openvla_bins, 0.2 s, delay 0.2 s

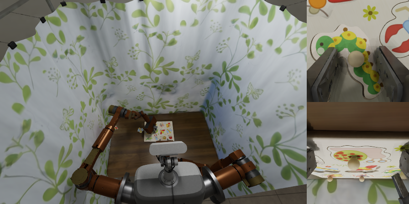R 102 368 1330, -1 -12 99, -100 4 0, 65. L 18 293 1391, 40 69 60, -37 72 -58, 28. Camera 1298, -2 -62 -78

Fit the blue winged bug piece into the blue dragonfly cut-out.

128 128 128 128 128 128 196 127 122 120 128 128 128 81
